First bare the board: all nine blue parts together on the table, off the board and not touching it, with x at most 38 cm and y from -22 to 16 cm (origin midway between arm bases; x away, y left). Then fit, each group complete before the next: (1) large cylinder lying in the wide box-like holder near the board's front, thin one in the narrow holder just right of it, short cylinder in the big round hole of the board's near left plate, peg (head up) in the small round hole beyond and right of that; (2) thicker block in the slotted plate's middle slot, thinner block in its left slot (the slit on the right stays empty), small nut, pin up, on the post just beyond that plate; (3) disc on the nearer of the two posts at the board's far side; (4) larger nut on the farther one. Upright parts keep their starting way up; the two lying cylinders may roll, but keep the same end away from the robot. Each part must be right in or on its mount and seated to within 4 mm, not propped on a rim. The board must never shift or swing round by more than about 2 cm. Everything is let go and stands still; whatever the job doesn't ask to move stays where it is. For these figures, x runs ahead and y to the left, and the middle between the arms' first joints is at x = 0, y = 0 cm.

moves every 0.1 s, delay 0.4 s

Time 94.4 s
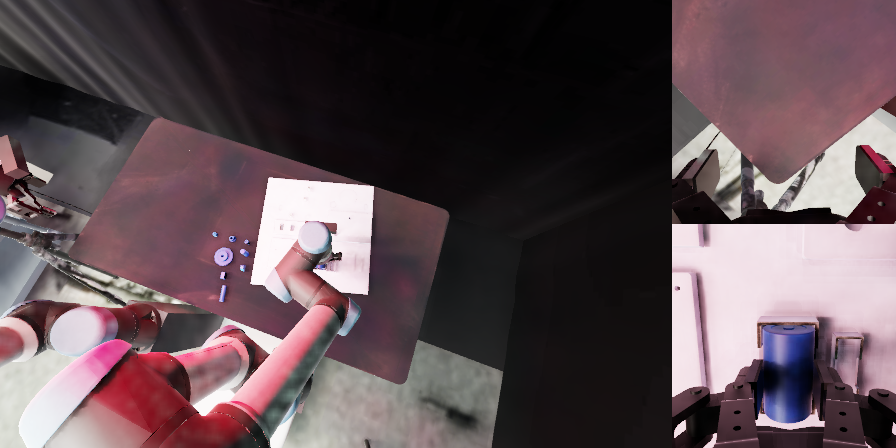C572 R487737288500600500600500492030 L318673312500600500552500415085

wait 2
R500500500500499500514
R500499500500499500513
R500489500500500500513
R500478500500500500509
R480473494
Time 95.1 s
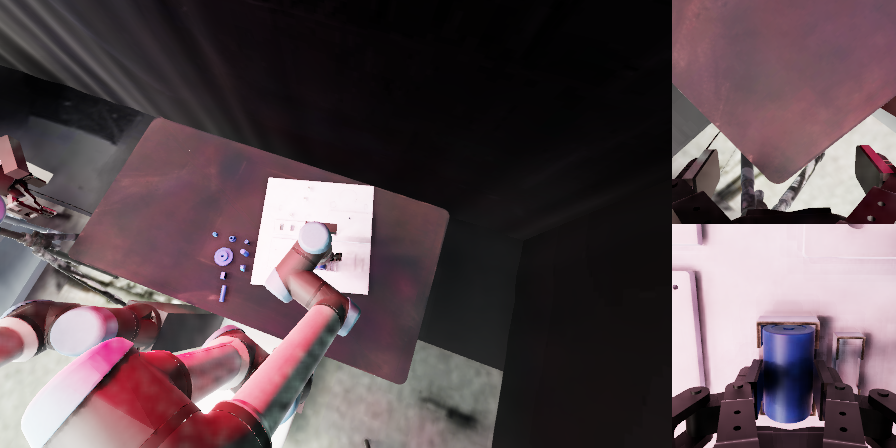C572 R487737287500600500600500492030 L318673312500600500552500415085

R461475488
R439485481
R432494479
R426501477
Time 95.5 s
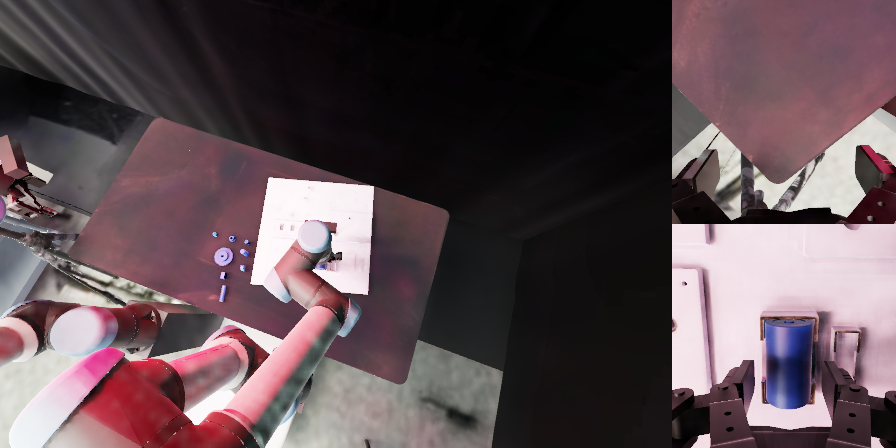C572 R486731287500600499600500493043 L318673312500600500552500415085

R427500477
R426500476500501500500
R426500475
R426501475
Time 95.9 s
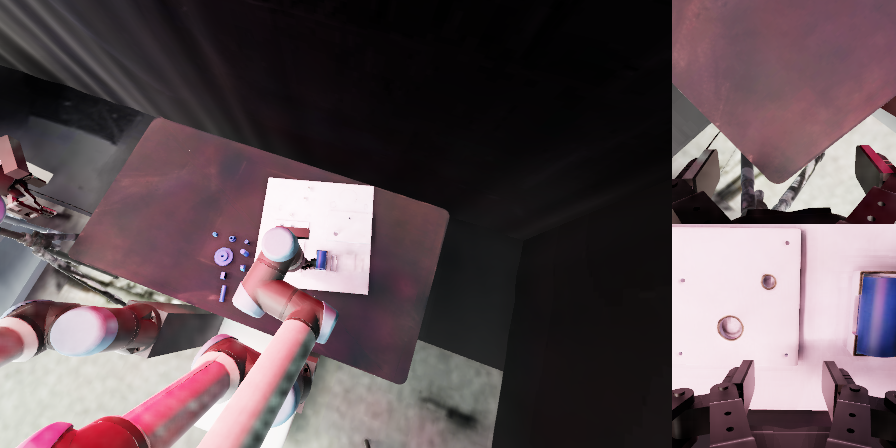C572 R462728279500600500600500493043 L318673312500600500552500415085

R426501475
R430502477
R435503478
R453507485
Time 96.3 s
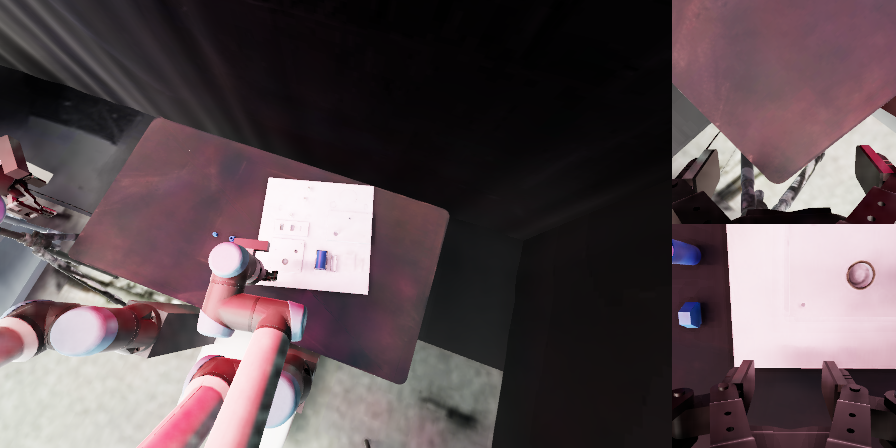C572 R435728270500600500600500492043 L318673312500600500552500415085

R468511490
R486508497
R493503498
hold
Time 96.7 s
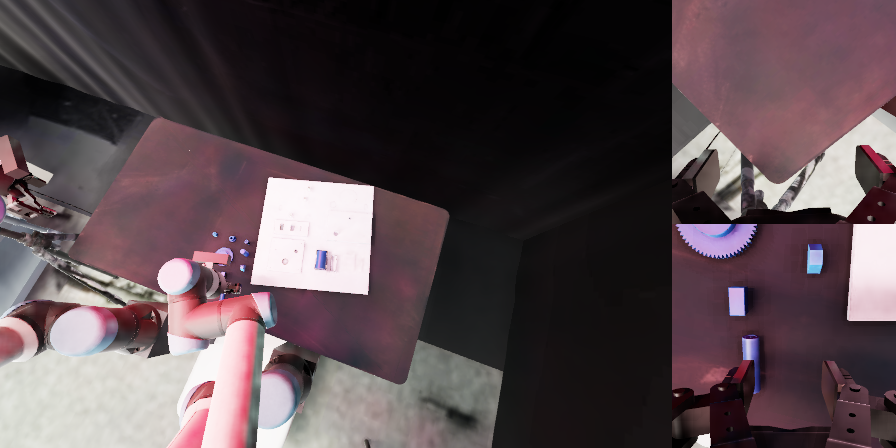C572 R412730261500600499600500492043 L318673312500600500552500415085

hold
hold
hold
R499508500500500500487
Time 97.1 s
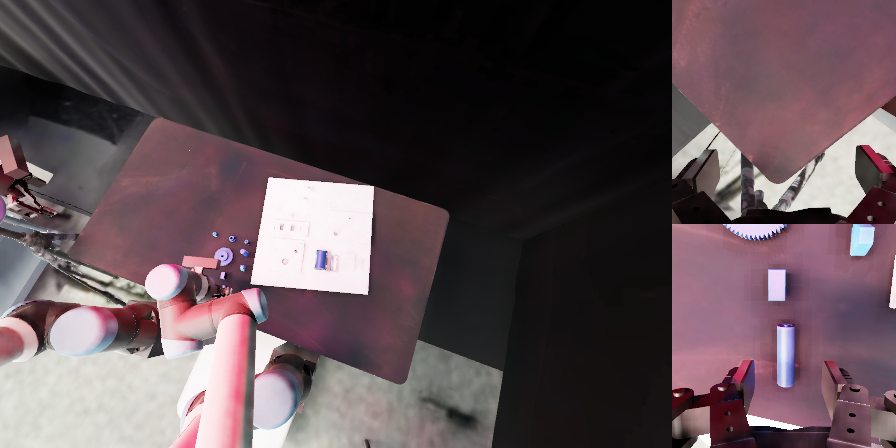C572 R409732261500600500600500492043 L318673312500600500552500415085

R499517499500500500487
R499522499500499500487
R500520499
R500514500
R500510499
R500505499
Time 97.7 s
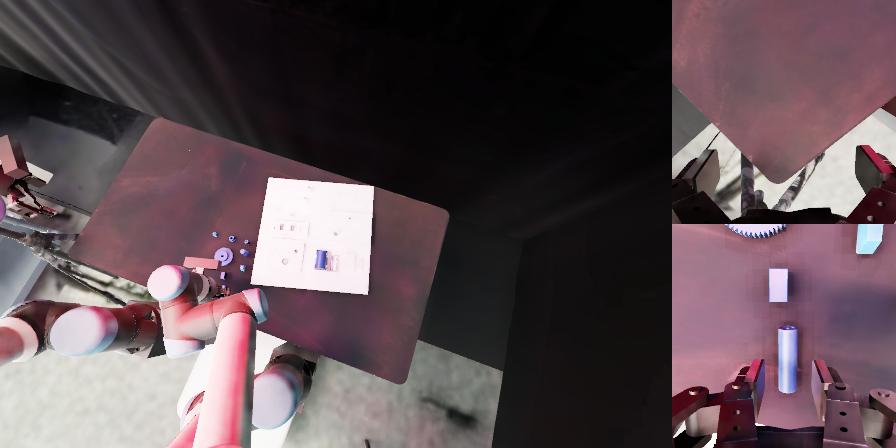C572 R408737261500600500600500492030 L318673312500600500552500415085

R500503499
hold
hold
hold
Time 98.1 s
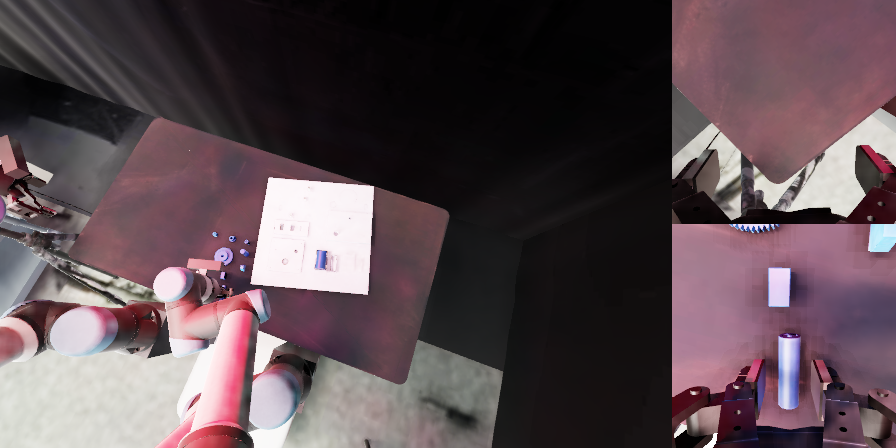C572 R408741261500600500600500492030 L318673312500600500552500415085

hold
R500500499500500500470
R500499499500500500470
R500499500500500500470
R500499500500500500485
R501486501500500500487
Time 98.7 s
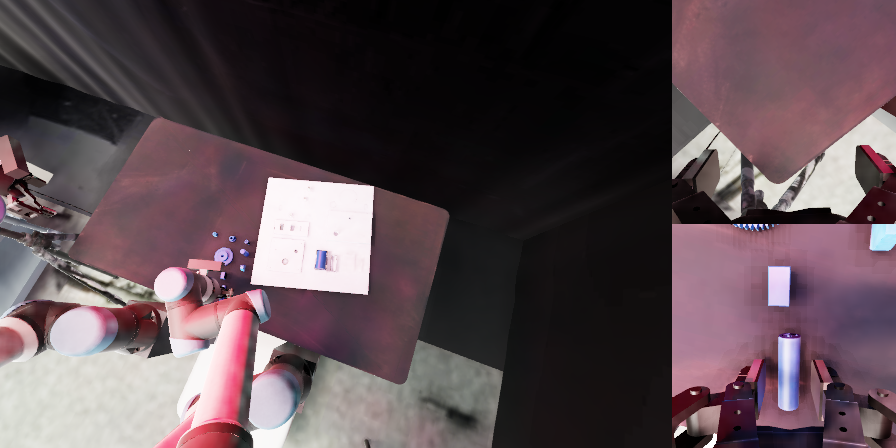C572 R408741260500600500600500492029 L318673312500600500552500415085

R501472501500500500487
R519461506501500501487
R536460511
R558474518
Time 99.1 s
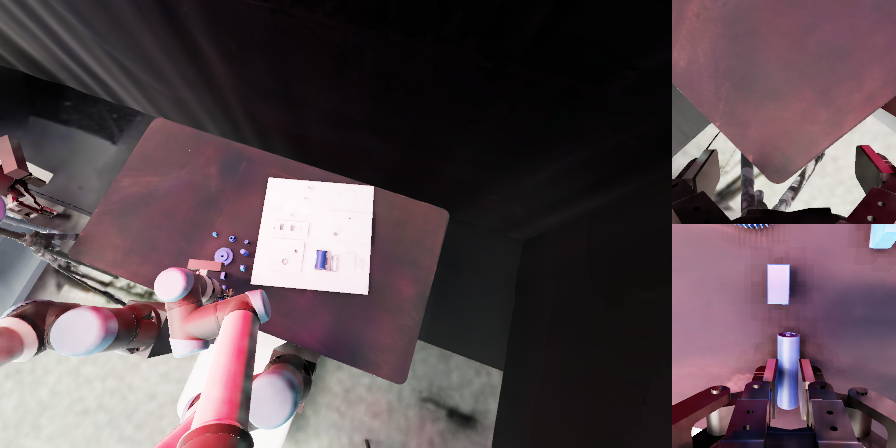C572 R408740260501600499600499493013 L318673312500600500552500415085

R566488520
R573499521
R572499520
R572500519
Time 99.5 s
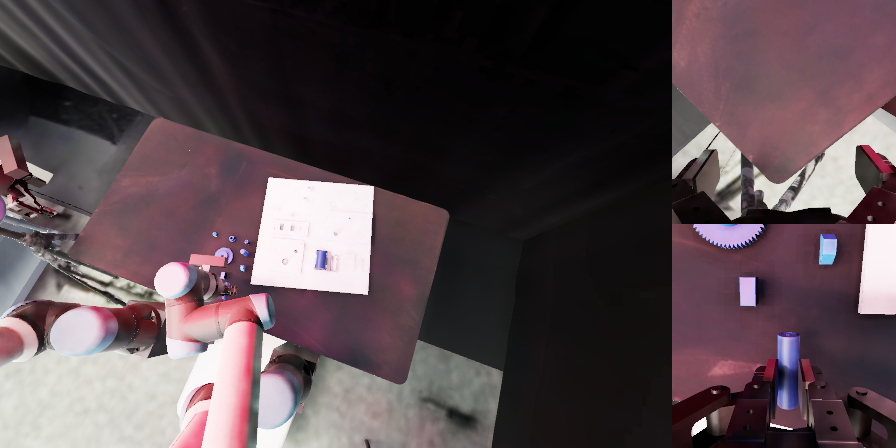C572 R419727263500600500600500493013 L318673312500600500552500415085

R572500519
R572500519
R573499520
R573499521
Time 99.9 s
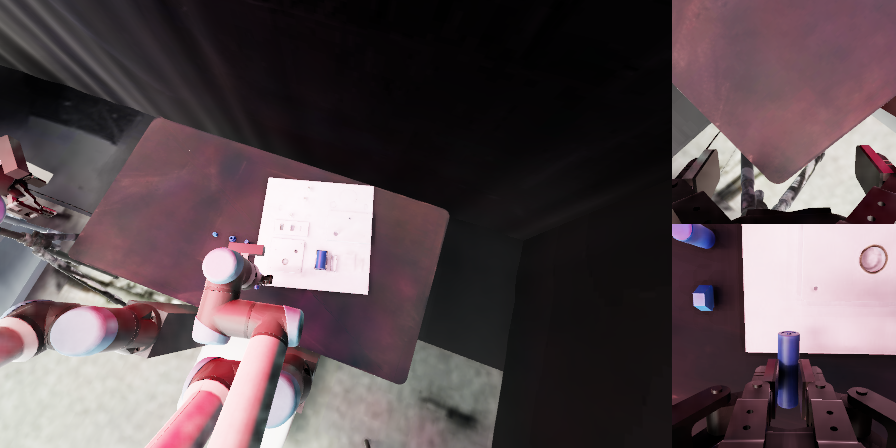C572 R446727271500600500600500493013 L318673312500600500552500415085

R573499521
R569502520
R564504518
R545513513
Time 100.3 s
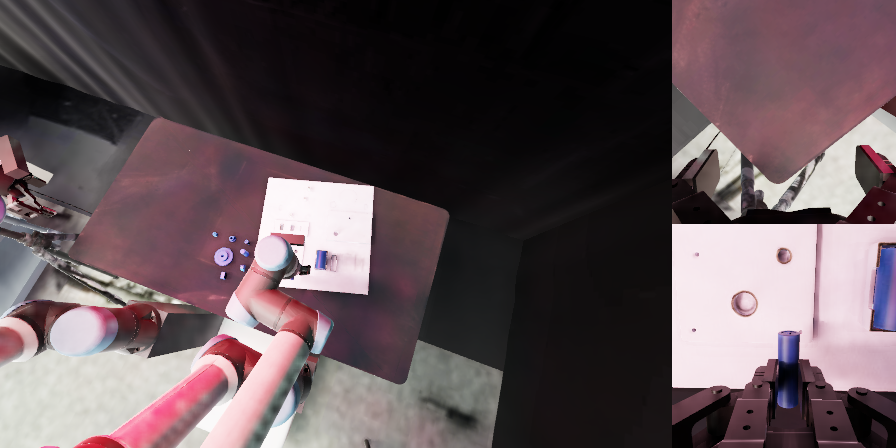C572 R472727278499600500600501493013 L318673312500600500552500415085

R528519508
R511518503
R505512501
R501505500
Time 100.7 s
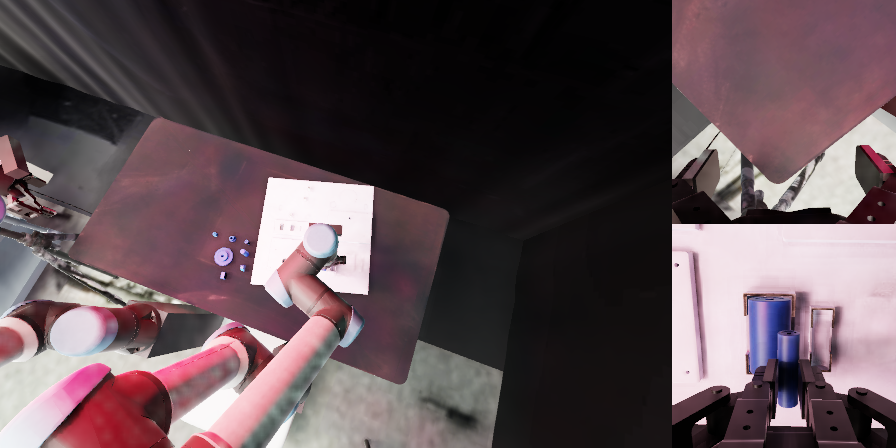C572 R495729285499600500600501493013 L318673312500600500552500415085

R500503500
hold
hold
hold
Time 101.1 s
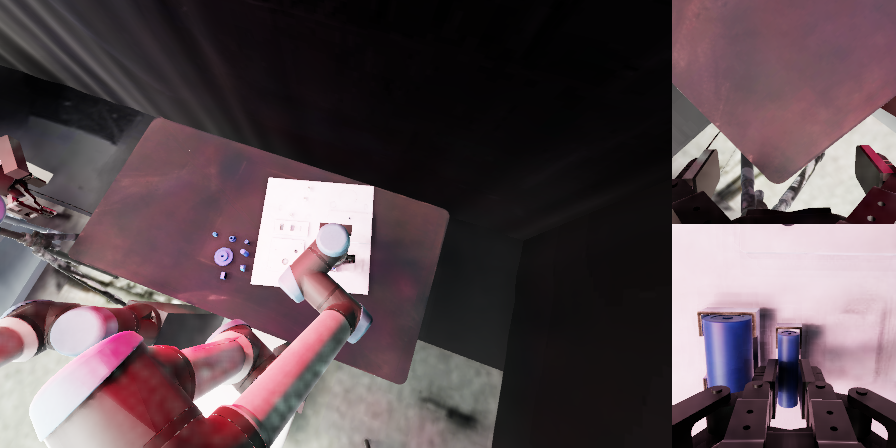C572 R497734286500600500600500493013 L318673312500600500552500415085

hold
R500500499
R500501498
R500501498
R500502499
R500502499
R500502499
R500502500
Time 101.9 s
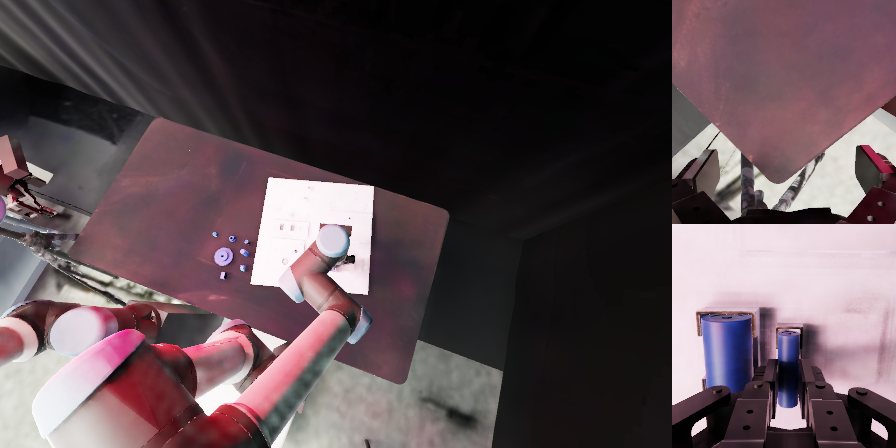C572 R497735285499600500600501493013 L318673312500600500552500415085

R501502500
R501502500
R500502500
R500503500
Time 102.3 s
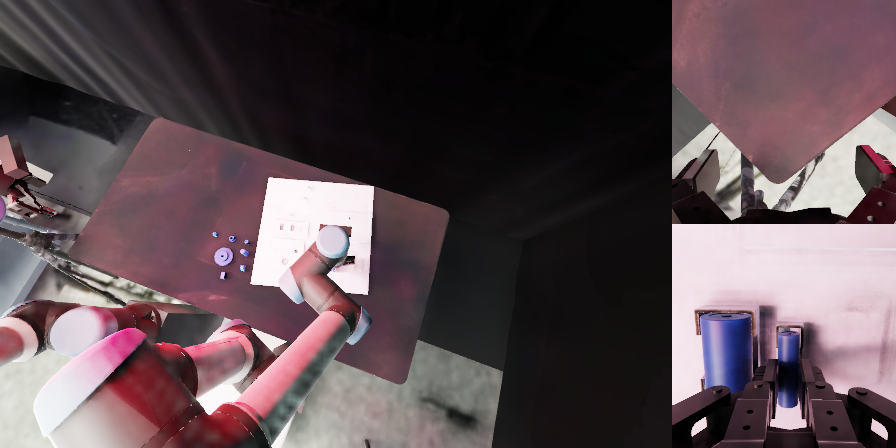C572 R497735285500600500600500493013 L318673312500600500552500415085

R500503500
hold
R500501501
hold
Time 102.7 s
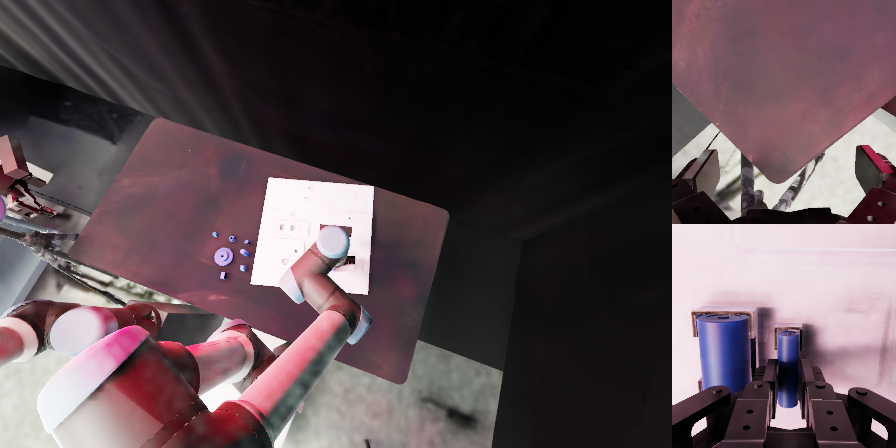C572 R497736285500600500600500492013 L318673312500600500552500415085

R500500501
R500499502
R500499502
hold
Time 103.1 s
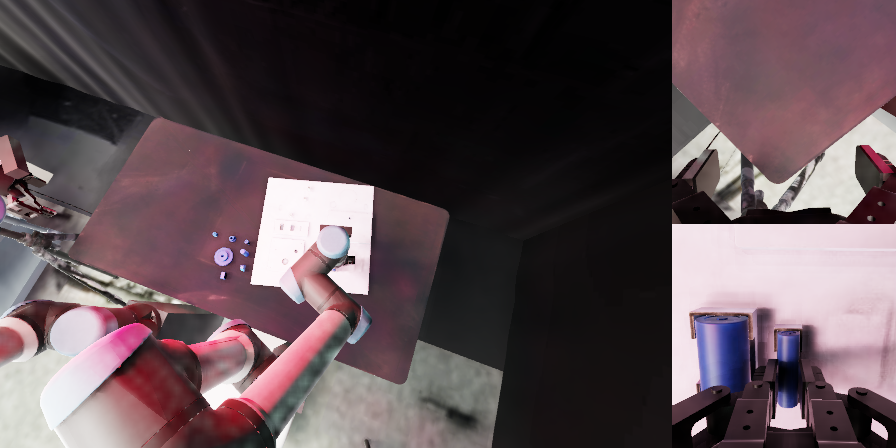C572 R497737285499600500600501492013 L318673312500600500552500415085

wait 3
R500499501500500499514
R500499501500500499509
R500487501500500500509
R500475501
R476468507
R453471512
